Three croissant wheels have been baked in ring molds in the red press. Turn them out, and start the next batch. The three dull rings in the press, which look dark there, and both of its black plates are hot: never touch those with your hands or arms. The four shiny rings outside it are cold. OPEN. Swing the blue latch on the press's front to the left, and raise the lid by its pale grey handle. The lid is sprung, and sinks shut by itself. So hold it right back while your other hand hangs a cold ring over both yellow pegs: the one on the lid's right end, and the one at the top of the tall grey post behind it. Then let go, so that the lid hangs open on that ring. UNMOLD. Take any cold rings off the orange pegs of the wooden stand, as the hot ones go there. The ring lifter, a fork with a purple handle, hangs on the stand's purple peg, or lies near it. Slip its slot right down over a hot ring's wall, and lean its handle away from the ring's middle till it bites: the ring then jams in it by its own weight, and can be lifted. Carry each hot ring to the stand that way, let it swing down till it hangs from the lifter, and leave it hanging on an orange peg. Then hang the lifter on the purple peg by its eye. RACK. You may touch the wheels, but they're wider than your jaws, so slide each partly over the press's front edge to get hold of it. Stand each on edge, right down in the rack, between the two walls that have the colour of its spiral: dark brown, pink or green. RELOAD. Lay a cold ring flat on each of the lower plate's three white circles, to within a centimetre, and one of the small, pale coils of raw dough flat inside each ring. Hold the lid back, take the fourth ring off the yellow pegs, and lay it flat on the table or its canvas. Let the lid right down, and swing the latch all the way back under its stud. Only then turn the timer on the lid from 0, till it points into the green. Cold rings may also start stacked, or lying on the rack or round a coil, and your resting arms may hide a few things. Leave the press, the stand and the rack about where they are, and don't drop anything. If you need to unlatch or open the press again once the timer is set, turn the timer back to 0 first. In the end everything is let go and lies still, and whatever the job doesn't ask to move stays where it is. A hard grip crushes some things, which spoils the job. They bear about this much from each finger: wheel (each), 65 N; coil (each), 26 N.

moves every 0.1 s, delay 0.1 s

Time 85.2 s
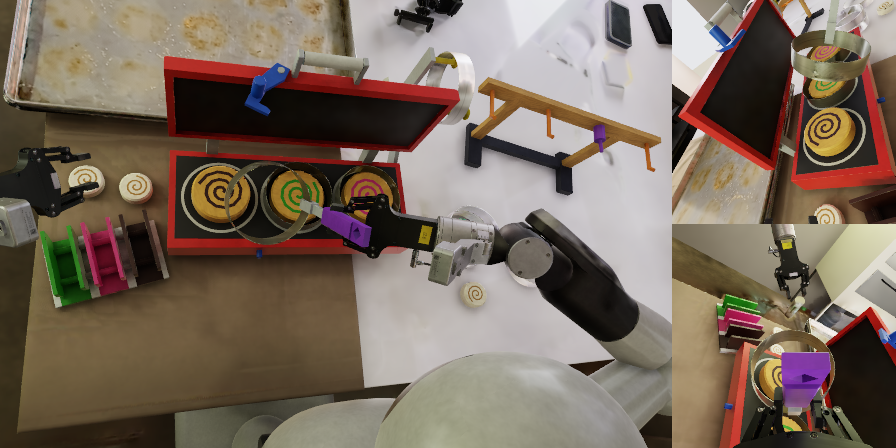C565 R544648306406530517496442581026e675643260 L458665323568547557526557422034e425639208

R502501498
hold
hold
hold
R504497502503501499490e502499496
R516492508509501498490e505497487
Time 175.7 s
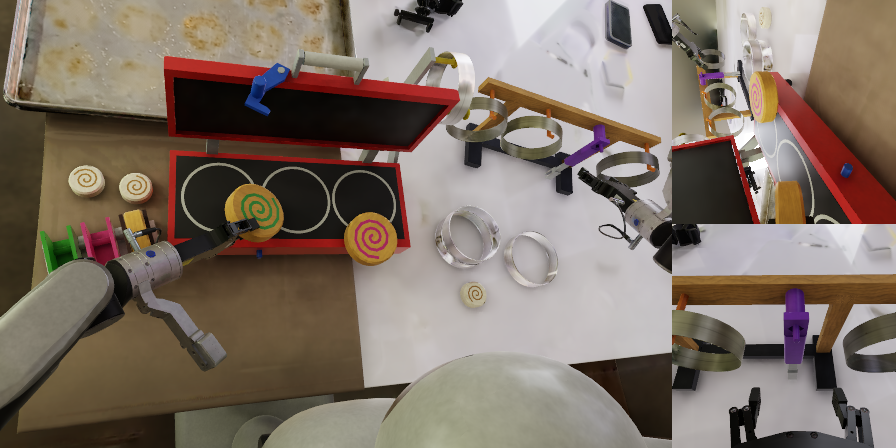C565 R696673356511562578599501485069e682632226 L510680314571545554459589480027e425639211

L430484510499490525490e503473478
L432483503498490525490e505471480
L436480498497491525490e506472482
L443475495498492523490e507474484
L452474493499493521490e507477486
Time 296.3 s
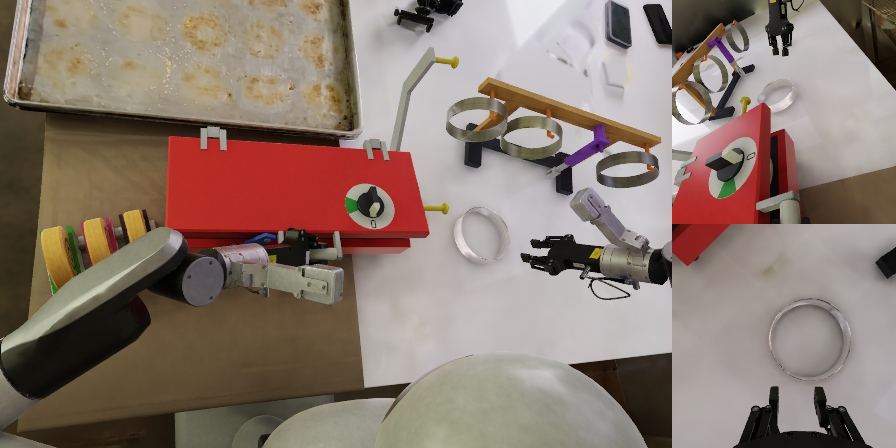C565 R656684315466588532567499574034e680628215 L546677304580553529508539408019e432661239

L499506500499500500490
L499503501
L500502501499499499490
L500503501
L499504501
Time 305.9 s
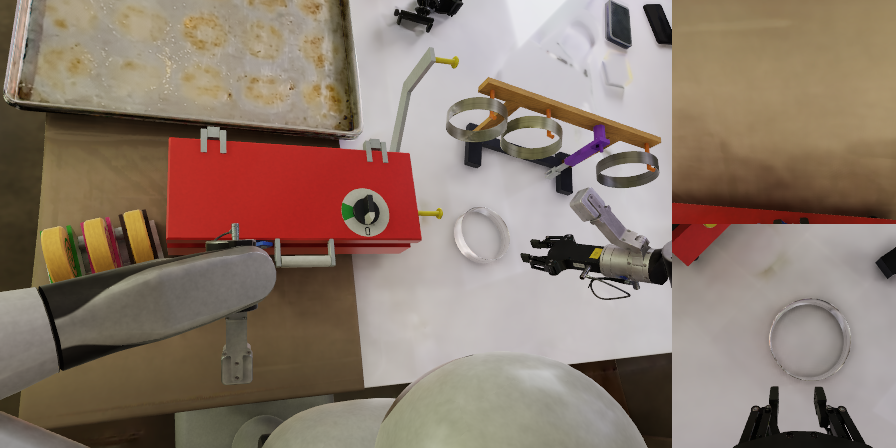C565 R656684315466588532567499574034e680628215 L515699302514595527402517491017e438615249

L509505500501500482500
L510504500500500482500
L506503500500500489500
L505502500500500491500
L507502500501500489500
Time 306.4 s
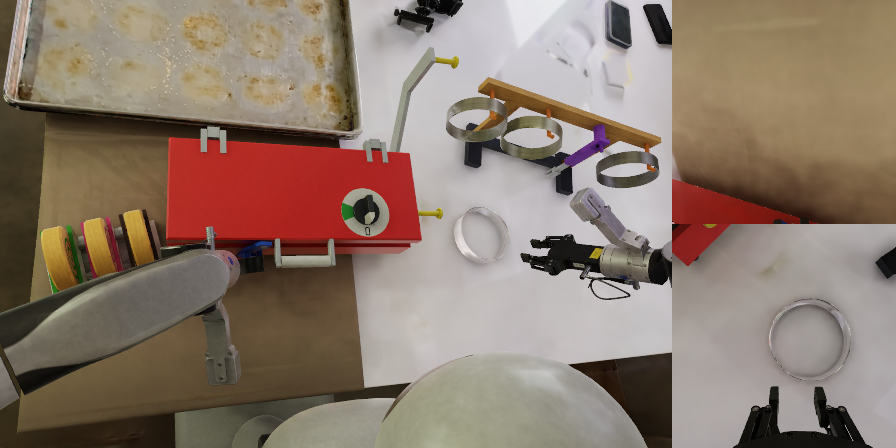C565 R656684315466588532567499574034e680628215 L519701303539587529410543492017e431624240

L507502500500499488500
L507502500500500489500
L507502500500500488500
L507501500500500488500
L504501500500500493500
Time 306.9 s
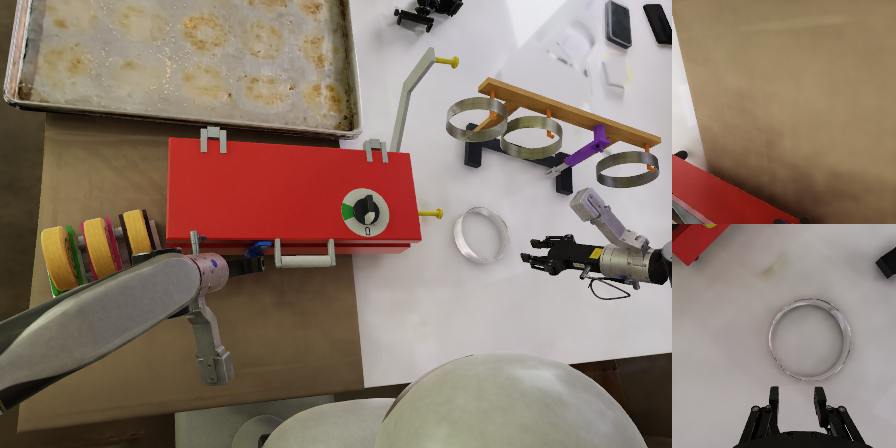C565 R656684315466588532567499574034e680628215 L522702303555578531420559493017e428628235

L502501499
L502500499
L502500500
L502500500
L502500500
L502500499
L502500499
L502500500
L502500500
L502500500
L502500499
L502500499
L502500500500500499514
L502499500500500499514
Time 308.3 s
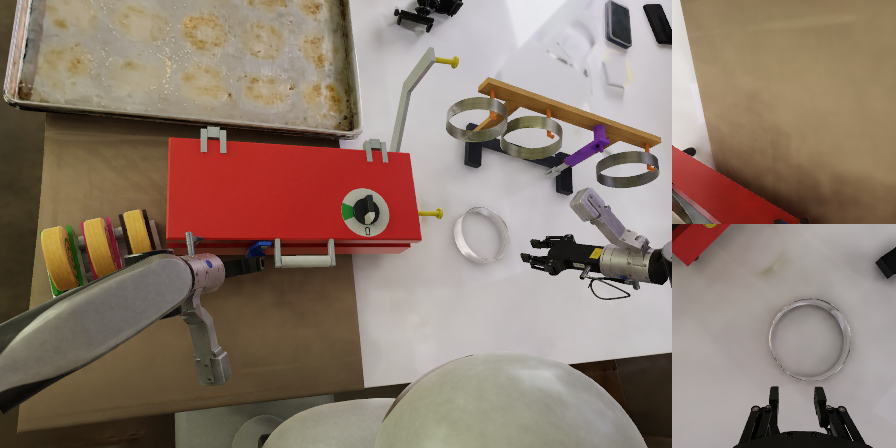C565 R656684315466588532567499574034e680628215 L522701303556577531421560493023e428630233

L501500499500500500511
hold
hold
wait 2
L500499498500501502500e501498502
L499498493499506507500e503494506
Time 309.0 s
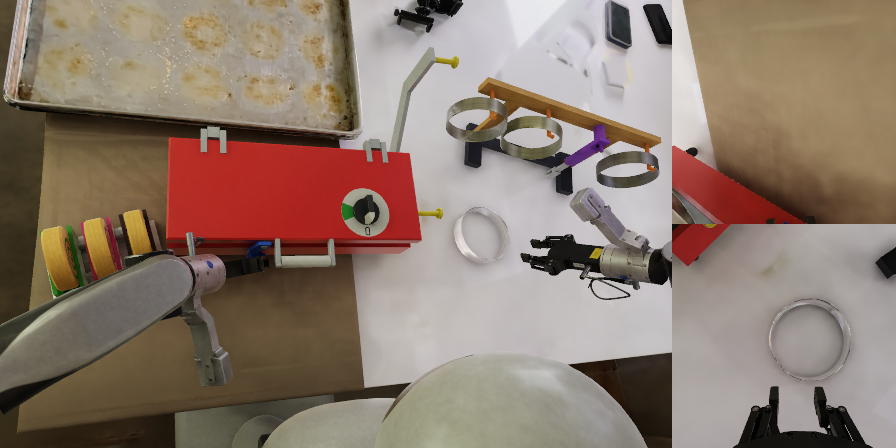C565 R656684315466588532567499574034e680628215 L522702303555578530420559493030e428628235

L497494487499512513500e506487511
L492490485500516518500e509481514
L484485485502519524500e512476516
L477479489505522528500e514472516
L473473495507523530500e517469515
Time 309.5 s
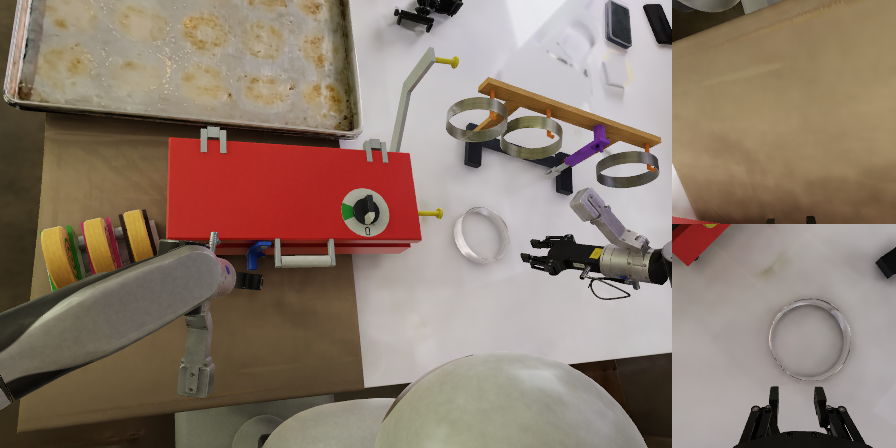C565 R656684315466588532567499574034e680628215 L514696293523596515405519523030e433618241

L471468501509523530500e518468512
L473465508511521528500e518469508
L478465512511518524500e517473505
L485470511509514519500e513479503
L492480508506508511500e508487501
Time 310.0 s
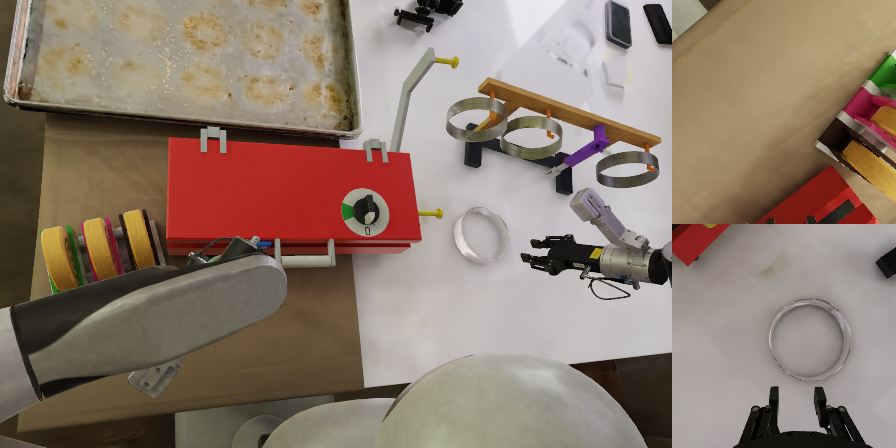C565 R656684315466588532567499574034e680628215 L501681295486595527419474552030e440606245

L498490504503503504500e503495500
L500496502
L501499501
hold
hold
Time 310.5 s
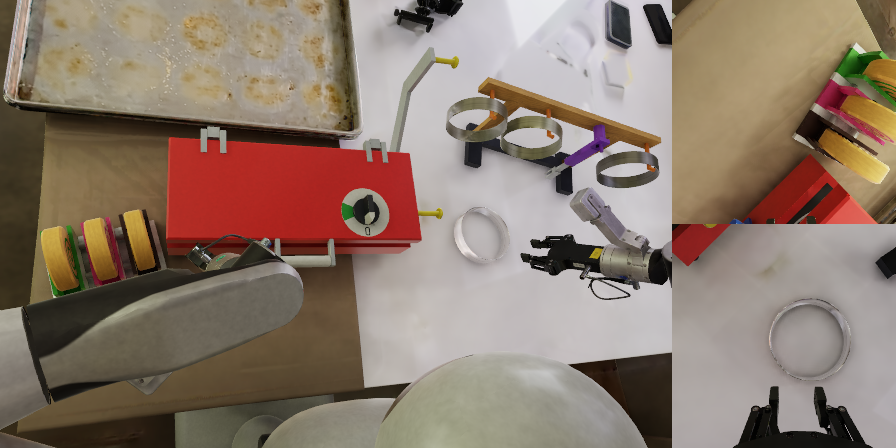C565 R656684315466588532567499574034e680628215 L501680296485595529420471552030e444603248

L503498504501499499500e502499502
L511495513502496498500e509495509
L523491524504492496500e520490519
L537488533506490495500e530487527
L550487538507489493500e540486533
L562487539507488491500e548488535
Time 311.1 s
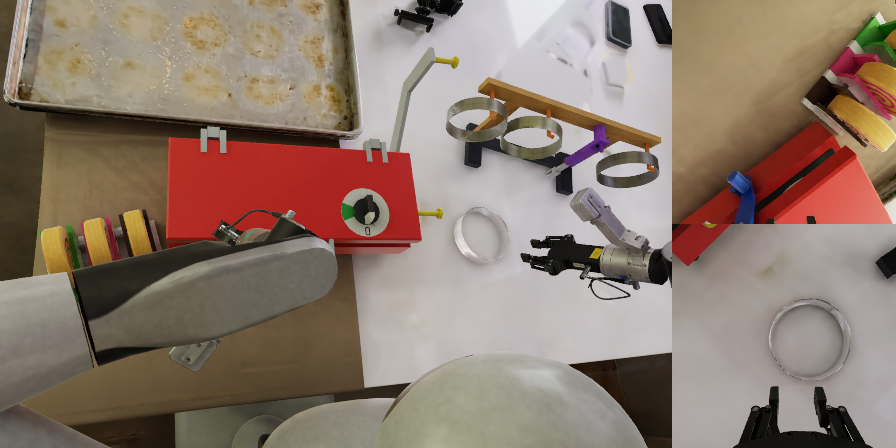C565 R656684315466588532567499574034e680628215 L518674312488592536409475534030e457600258

L572488537507487489500e554492535
L579491531507488487500e557496532
L580494522506489487500e557501527
L576496514504491488500e554504522
L567499508502493489500e547506516
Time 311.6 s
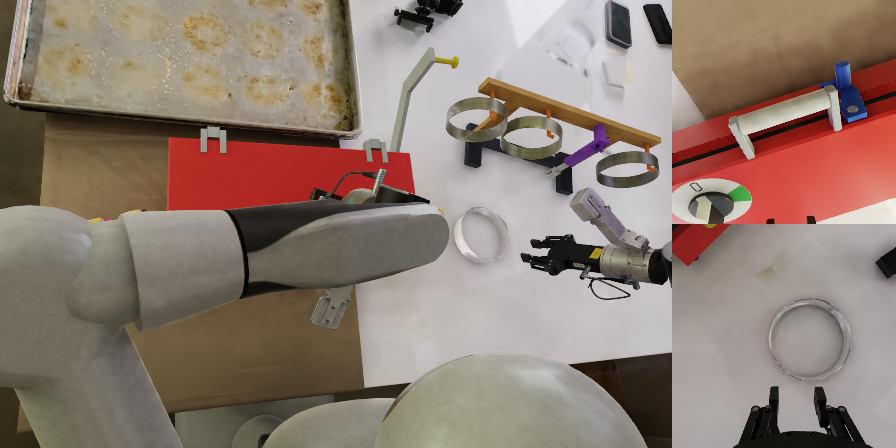C565 R656684315466588532567499574034e680628215 L556670327500589546401494511030e480598272

L552500503501494491500e536506511
L531501501500496495500e522504506
L512501500e509502502
L503500500
hold
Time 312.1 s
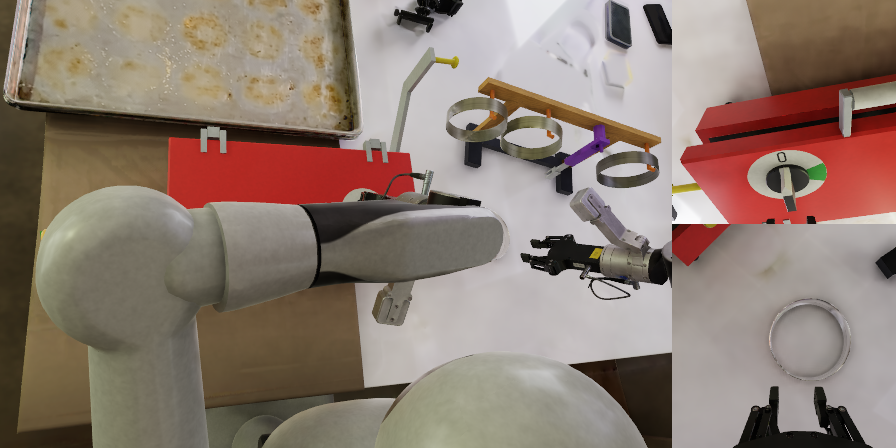C565 R656684315466588532567499574034e680628215 L567670328503589546400500507030e491599275

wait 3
L500505500
L500510500
L499513500e505490493
L499514499e507486491
L497505502
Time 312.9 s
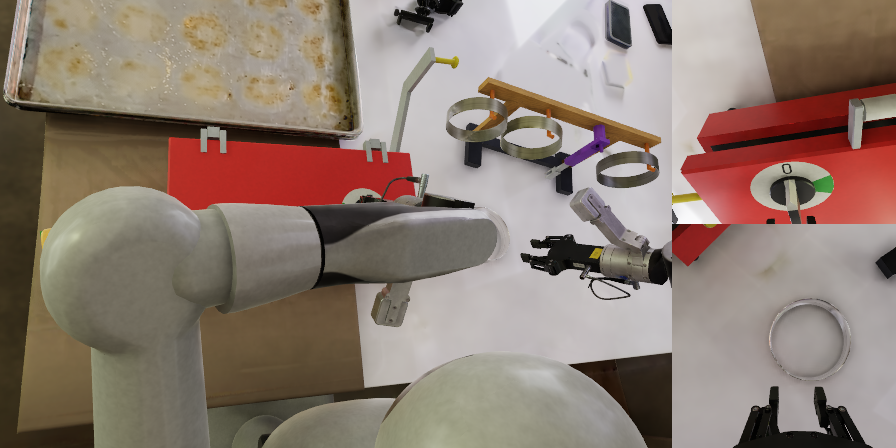C565 R656684315466588532567499574034e680628215 L568674328504589546400501506030e492598275

L498506500
L499507500
L499508500e505493495
L500506500e506491494
L498503501
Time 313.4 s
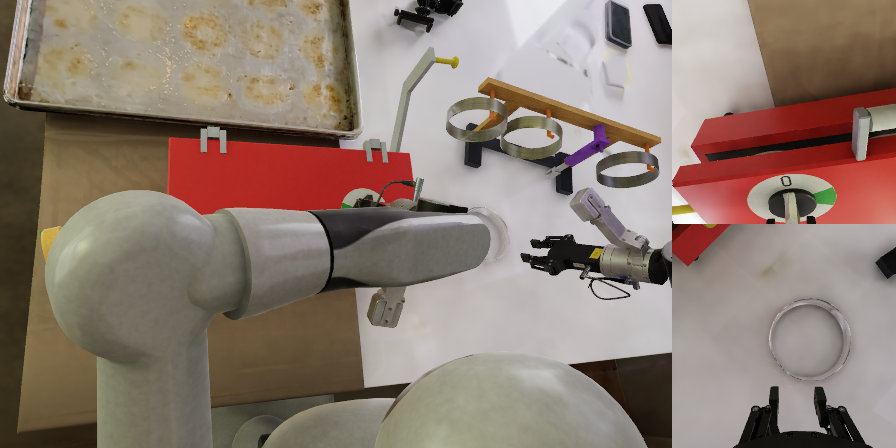C565 R656684315466588532567499574034e680628215 L568677328503589546400501506030e494596273

L499505500
L499506500
L499507500
L499506499
L499504499
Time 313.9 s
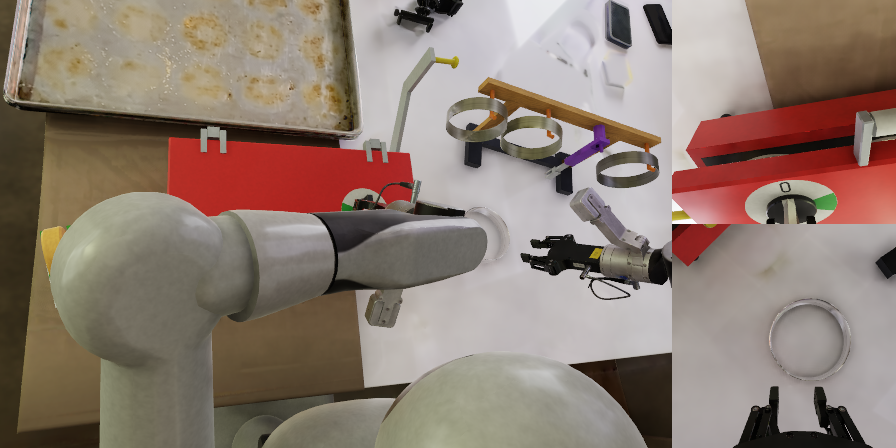C565 R656684315466588532567499574034e680628215 L568679328503589546400500506030e495596273

hold
hold
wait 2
L500500500500500500470
L500500500500500500470
L500500500500500500482
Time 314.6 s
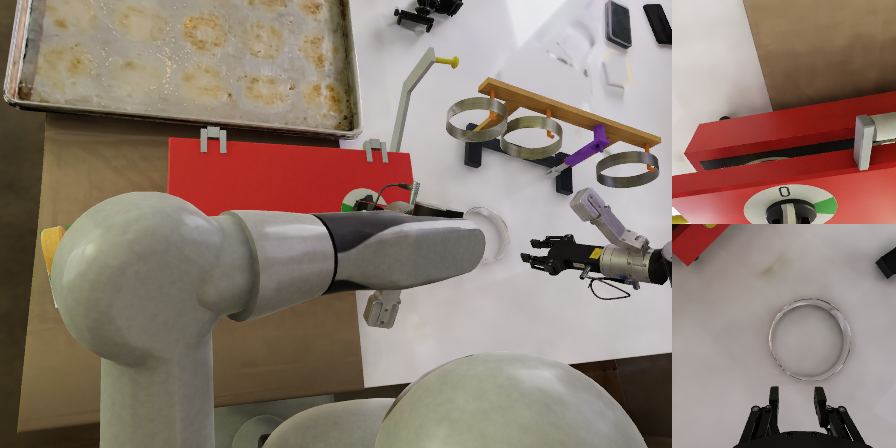C565 R656684315466588532567499574034e680628215 L567680328503589546400500506010e494596273

L501500500500500500491
L500500500500500500491
L500500500500500500491
L501500500500508500491
L501500500500516500491
L501500500500518499491
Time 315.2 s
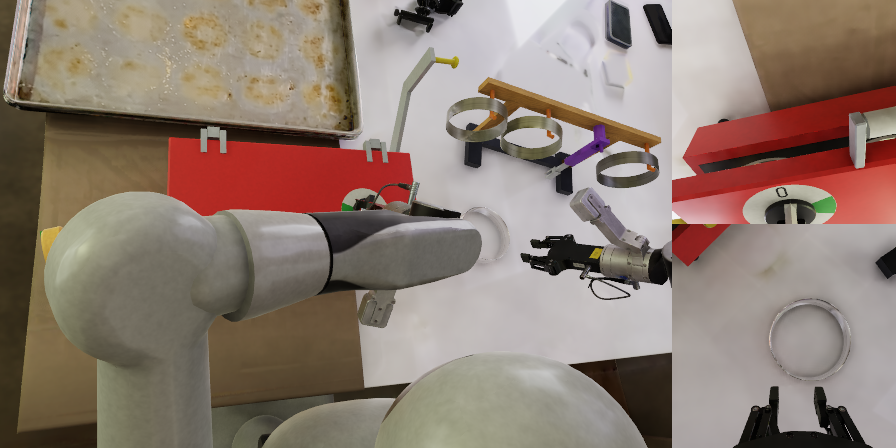C565 R656684315466588532567499574034e680628215 L568680328509589546402499522010e491596273

L501500499500518499491
L501500499500517499491
L501500500500517499491
L501500500499517500491e481512505
L501500499499517500491e482514506
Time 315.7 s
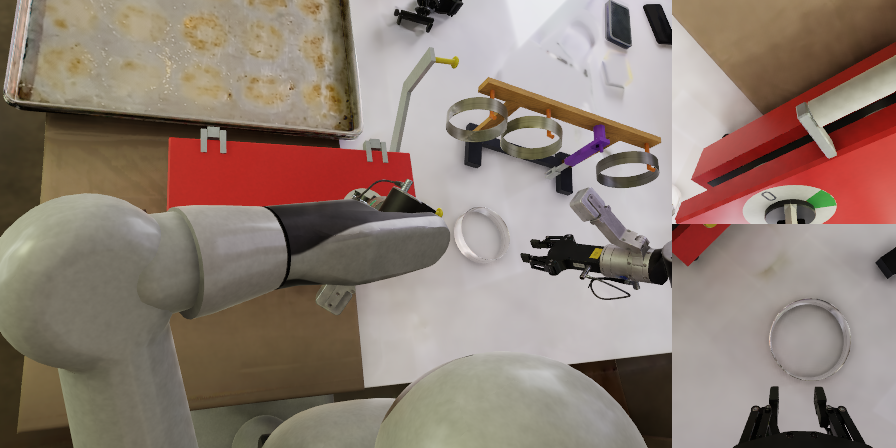C565 R656684315466588532567499574034e680628215 L568680328522588541413499550010e483598273

L501500499499517499491
L501500499499517499491
L501500499499517499491
L501500499499517499491
L501500499499517499491
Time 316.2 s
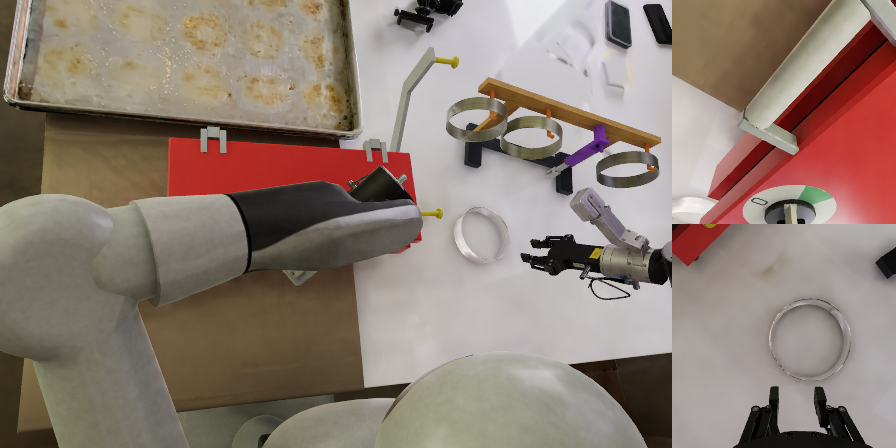C565 R656684315466588532567499574034e680628215 L568680327535588531435499576010e476605275

L501500499499517499491
L501500499499517499491
L501500499499517499491e498503501
L501500499499517499491e502495499
L500499500500517500491
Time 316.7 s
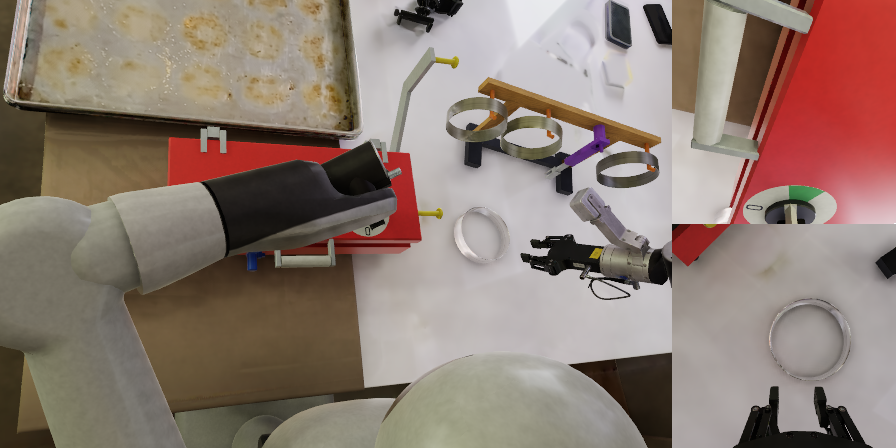C565 R656684315466588532567499574034e680628215 L569680327544588516466500594010e473609277

L500499500500517500491
L500500500500517500491
L500500500500509500491
hold
hold
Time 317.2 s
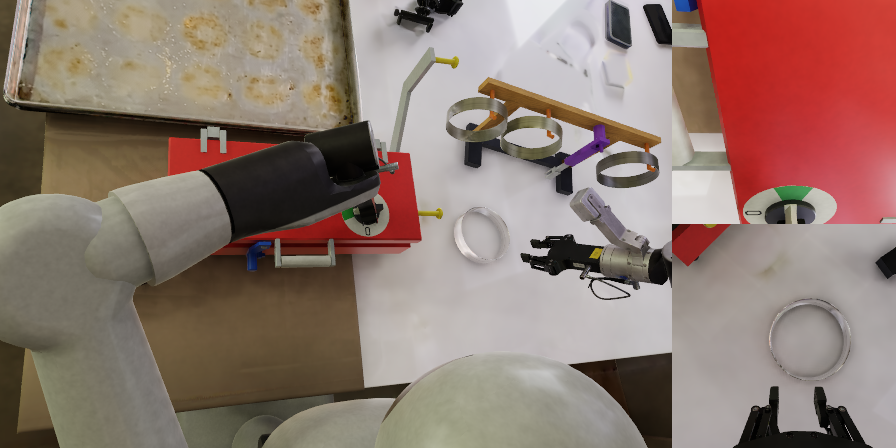C565 R656684315466588532567499574034e680628215 L568680327547588507484500599010e475609277

hold
L500499500500500500531
L500499500500500500531
L500499500500500500525
L500499501500500500508
hold
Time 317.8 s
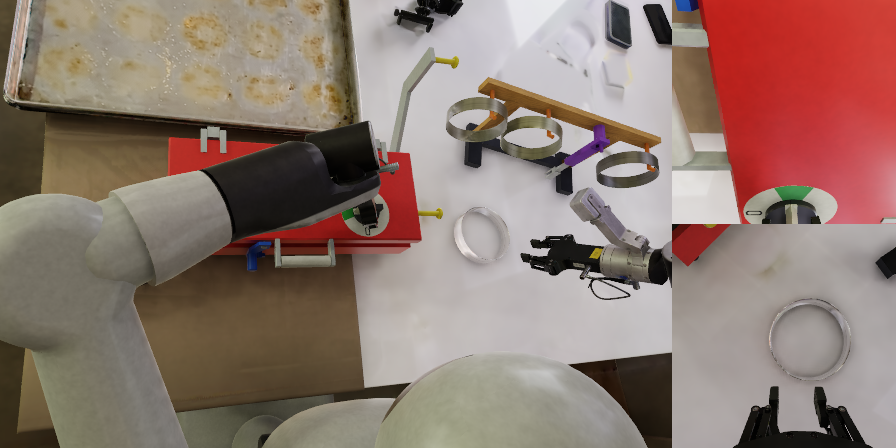C565 R656684315466588532567499574034e680628215 L569680326547588507484500599039e475608277

hold
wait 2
L500485500
L500470500
L501462501
L501462501
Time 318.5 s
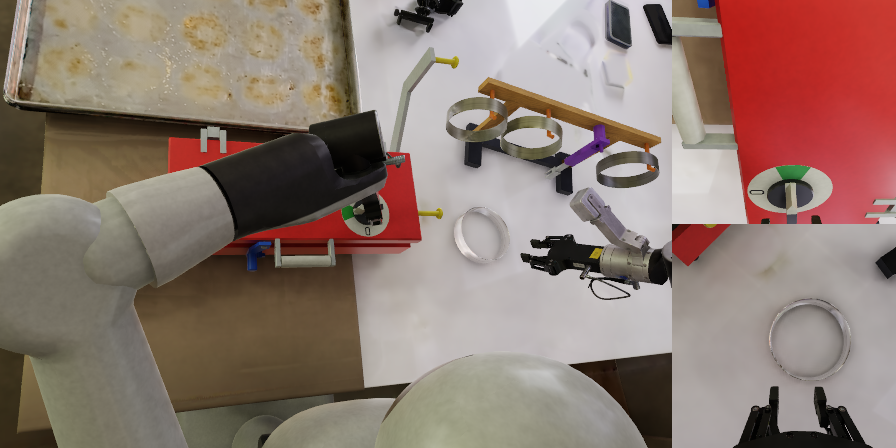C565 R656684315466588532567499574034e680628215 L568671326547588507484501599040e476605275

L501477501
L501492501e503493496
Le503496498
hold
hold
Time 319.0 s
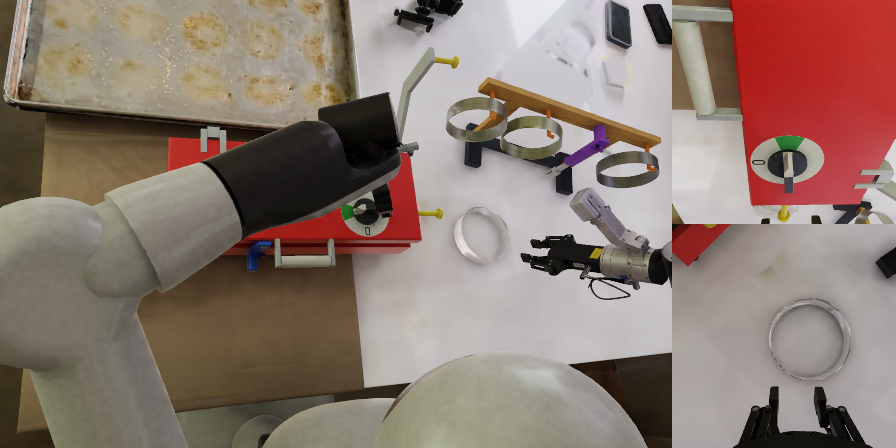C565 R656684315466588532567499574034e680628215 L568665326547588507484500599040e477601273

hold
hold
hold
hold
hold
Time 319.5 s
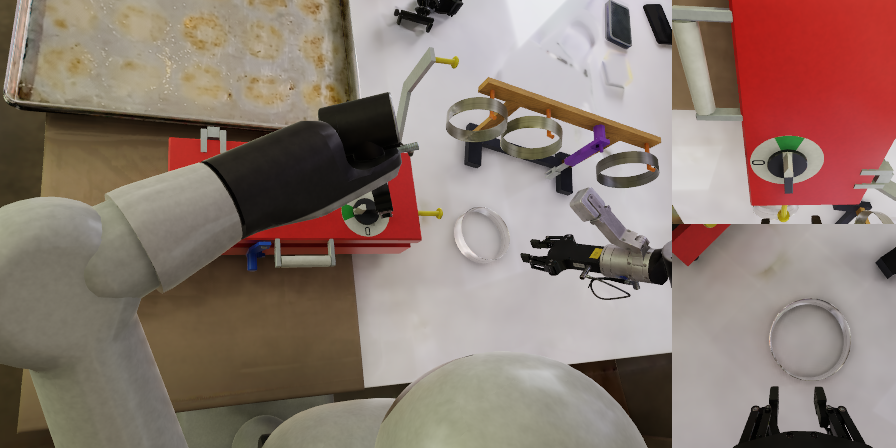C565 R656684315466588532567499574034e680628215 L569665326547588507484500599040e477601273

hold
hold
hold
hold
hold
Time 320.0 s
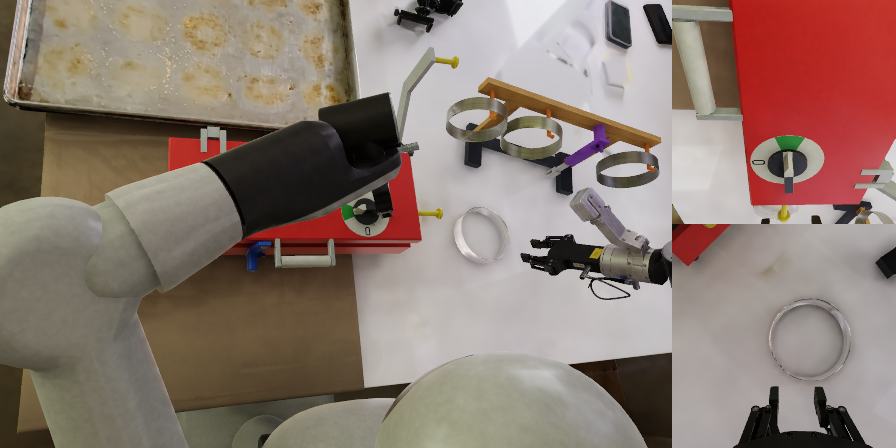C565 R656684315466588532567499574034e680628215 L569665326547588507484500599040e477601273

hold
hold
hold
hold
hold
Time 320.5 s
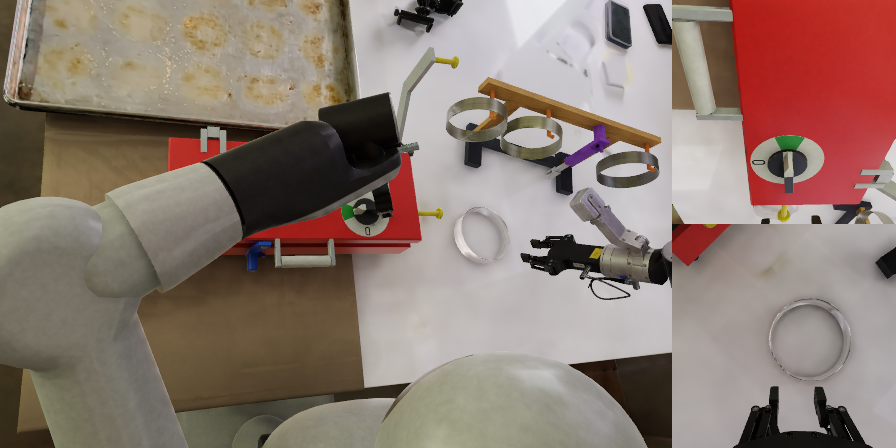C565 R656684315466588532567499574034e680628215 L569665326547588507484500599040e477601273

done
